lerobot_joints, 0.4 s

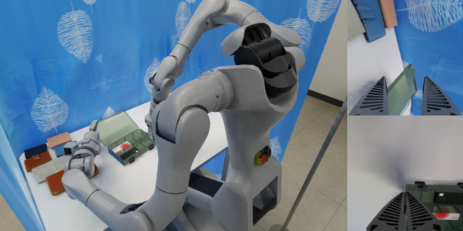R joints 45 -8 -134 -115 -2 -5 44, 410 28 36, 21 3 -98, -14 99 0, 2. L joints 83 20 -21 -99 -117 48 22, 573 236 83, 81 -51 -29, 25 -15 96, 94. Camera -309 504 756, 63 -53 -56, -64 -77 0
{"right_j1.pos": 45.0, "right_j2.pos": -7.9, "right_j3.pos": -134.3, "right_j4.pos": -115.0, "right_j5.pos": -1.8, "right_j6.pos": -5.3, "right_j7.pos": 44.4, "right_grip.pos": 2, "left_j1.pos": 83.0, "left_j2.pos": 20.4, "left_j3.pos": -21.2, "left_j4.pos": -98.8, "left_j5.pos": -116.9, "left_j6.pos": 48.5, "left_j7.pos": 21.5, "left_grip.pos": 79}

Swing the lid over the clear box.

{"right_j1.pos": 44.8, "right_j2.pos": -7.9, "right_j3.pos": -134.3, "right_j4.pos": -114.9, "right_j5.pos": -1.8, "right_j6.pos": -5.0, "right_j7.pos": 44.4, "right_grip.pos": 0, "left_j1.pos": 81.4, "left_j2.pos": 20.9, "left_j3.pos": -21.6, "left_j4.pos": -101.1, "left_j5.pos": -121.2, "left_j6.pos": 47.0, "left_j7.pos": 27.1, "left_grip.pos": 79}
